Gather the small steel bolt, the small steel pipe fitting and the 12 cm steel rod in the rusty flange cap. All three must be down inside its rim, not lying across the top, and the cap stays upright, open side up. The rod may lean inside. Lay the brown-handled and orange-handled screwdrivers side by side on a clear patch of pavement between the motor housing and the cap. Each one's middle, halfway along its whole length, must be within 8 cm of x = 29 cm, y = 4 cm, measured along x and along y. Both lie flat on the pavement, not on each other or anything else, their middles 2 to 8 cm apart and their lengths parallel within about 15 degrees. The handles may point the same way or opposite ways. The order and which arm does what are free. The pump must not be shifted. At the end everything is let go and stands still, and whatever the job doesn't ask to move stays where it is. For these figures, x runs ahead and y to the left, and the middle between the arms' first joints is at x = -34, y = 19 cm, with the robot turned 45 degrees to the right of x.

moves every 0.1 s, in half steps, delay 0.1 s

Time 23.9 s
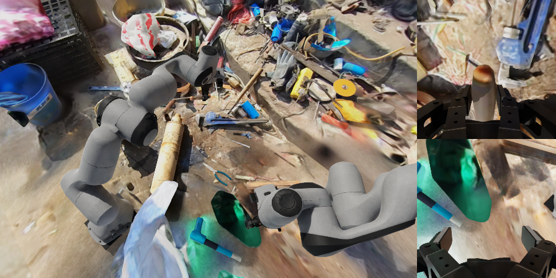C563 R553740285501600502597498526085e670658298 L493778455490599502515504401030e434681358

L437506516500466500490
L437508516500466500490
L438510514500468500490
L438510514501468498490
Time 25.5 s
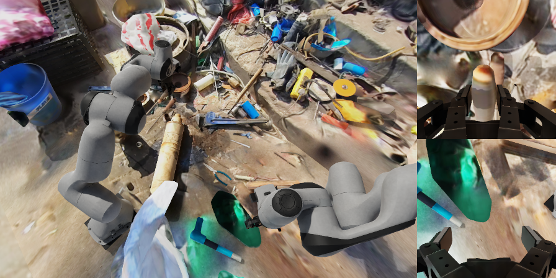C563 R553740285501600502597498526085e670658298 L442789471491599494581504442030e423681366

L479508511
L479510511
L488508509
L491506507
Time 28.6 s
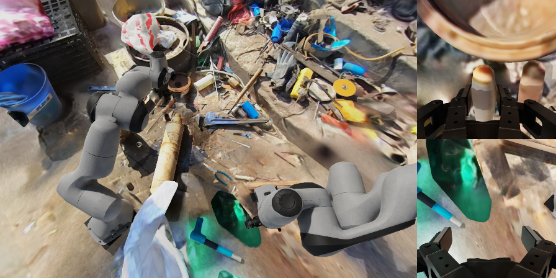C563 R553740285501600502597498526085e670658298 L435810474492600494583503444030e422692373

L500500500500500500513
L500500500500500500506
hold
hold
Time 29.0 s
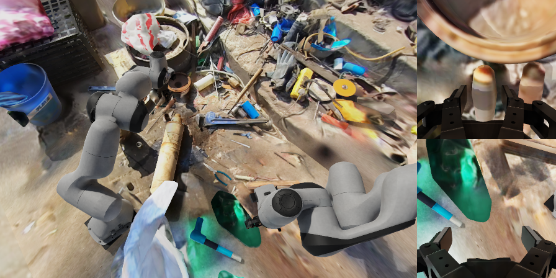C563 R553740285501600502597498526085e670658298 L435810474493600494583503444043e421691373

L501480498
L501460498
L504438493
L509434489
L524442479499504502500
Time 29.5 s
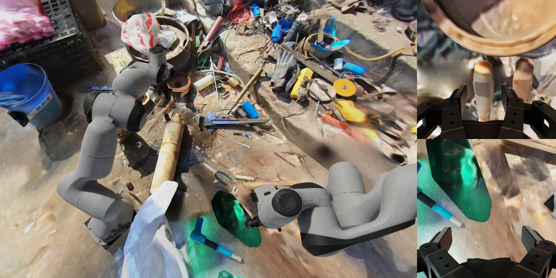C563 R553740285501600502597498526085e670658298 L436799474493600494583502444043e421686370

L534450474499510502500
L543460467502516501491
L546466465503518499491
L548472463501518498494
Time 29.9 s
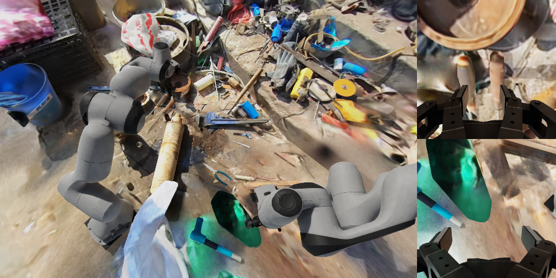C563 R553740285501600502597498526085e670658298 L444790469492600495578503437037e422680365

L549480464501522498500
L551486465500524500500
L555488463501522498500
L555492465501524498500
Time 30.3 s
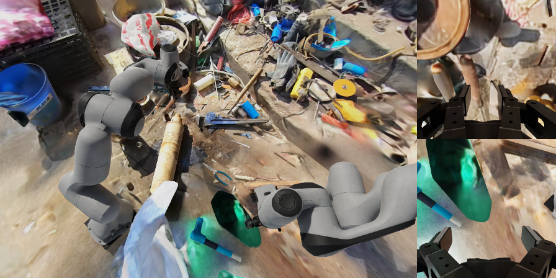C563 R553740285501600502597498526085e670658298 L457786460493600497564502424034e424675359

L552498463501526498500
L552504463501526498500
L555506463501526498500
L554504464501528498500
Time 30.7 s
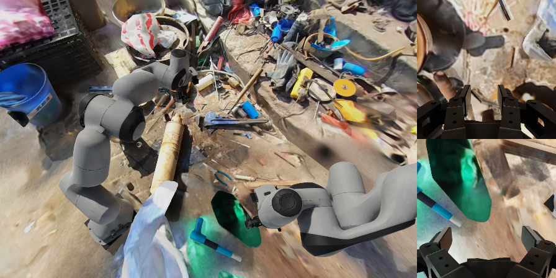C563 R553740285501600502597498526085e670658298 L469786452494600498548501412034e426673356

L553506466501528498500
L554506464501528498500
L552508463501528498500
L555506463501528498500
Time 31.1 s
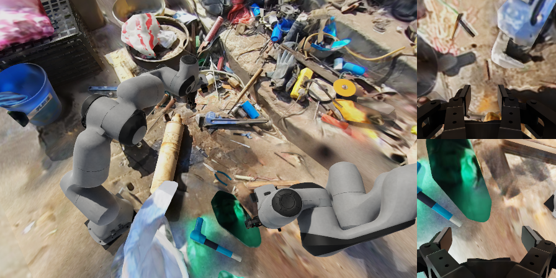C563 R553740285501600502597498526085e670658298 L482787444495600499527501404034e429672353

L552508463501528498500
L554508464501528498500
L554508464501528498500
L554508464499528497500
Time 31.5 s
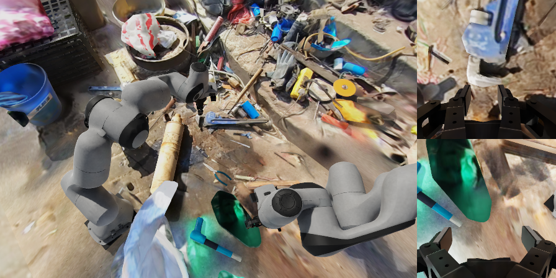C563 R553740285501600502597498526085e670658298 L493789436497600500506501400034e431672351

L554510464499526497500
L554510464500526500500
L556510464500526500500
L556508464498524499500
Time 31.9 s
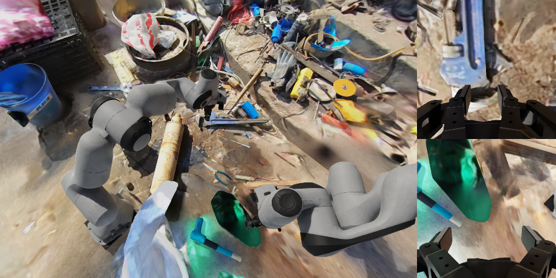C563 R553740285501600502597498526085e670658298 L505791428498600500485500401034e434673350

L553508466498522499500
L553508466500522500500
L556508464501522498500
L557510462500518500500
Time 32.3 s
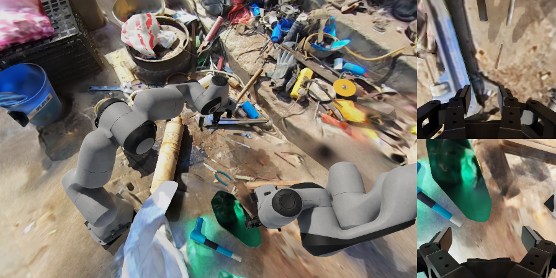C563 R553740285501600502597498526085e670658298 L517792420499600500468500405034e438676349

L555510465500516500500
L555510465500516500500
L554508464498508499500
L551510465
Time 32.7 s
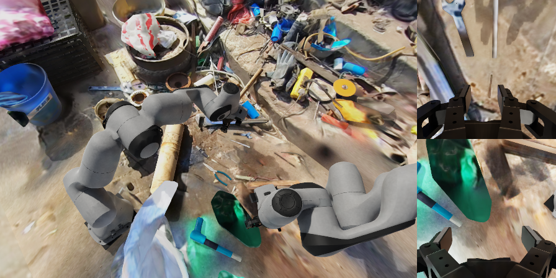C563 R553740285501600502597498526085e670658298 L528794412500600500459500409034e443679348

L553510466
L549510469
L533506480
L523506488
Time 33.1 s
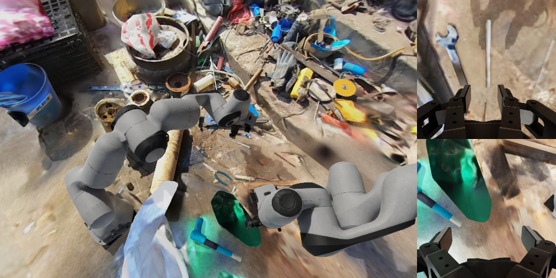C563 R553740285501600502597498526085e670658298 L539796405500600499459499409034e448683347

L522506487
L524506484
L516504489
L509504496
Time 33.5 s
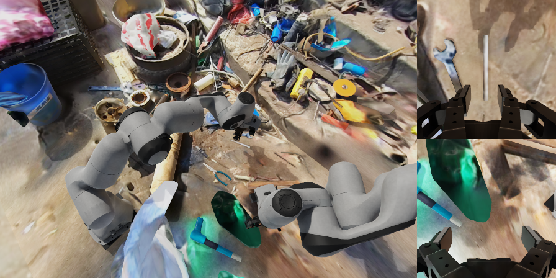C563 R553740285501600502597498526085e670658298 L543797402500600499459499409034e450685346

L509504496
L511506493
L509504493
L507504497
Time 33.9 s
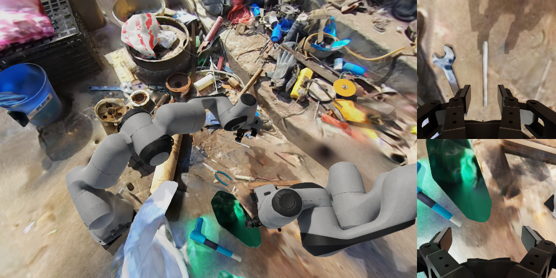C563 R553740285501600502597498526085e670658298 L545798401500600499459499409034e451686346

L507506497
L508508495
L504506498
hold
